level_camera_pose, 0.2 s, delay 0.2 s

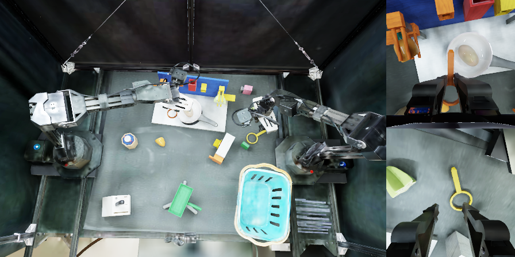R 283 972 320, -4 99 -15, 26 -14 -95, 33. L -70 900 376, 5 97 23, 95 2 -30, 9. Camera 1043, 1 95 30, 100 -1 0
R571743330496599485526486405033 L483725344505597523595502470009

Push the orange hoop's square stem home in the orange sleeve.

R574746325499600499548500412034 L486720352502596526599501486000
